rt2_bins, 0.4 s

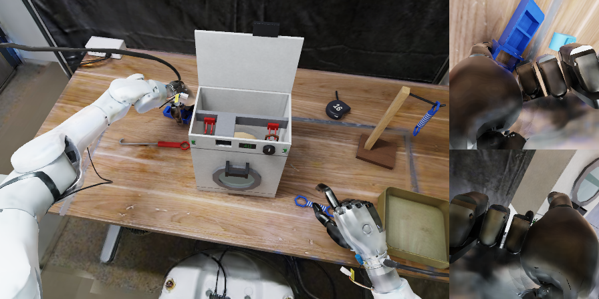R 375 -187 202, 68 62 -40, -50 -1 -87, 37, tips 2 -134 244, 3 -179 244, 13 -140 144, 30 -147 140, 45 -146 123. L 711 224 22, 6 19 -98, 96 -29 0, 41, tips -42 134 240, -44 186 240, -17 145 148, 0 152 138, 18 158 127. Camera 38 -11 887, 54 7 -84, 14 -99 0

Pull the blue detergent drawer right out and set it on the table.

0 128 128 128 128 128 128 150 128 128 128 128 128 128 128 128 128 128 128 128 128 128 128 127 128 128 128 130 128 77 124 120 129 125 135 129 128 128 128 128 128 128 128 128 128
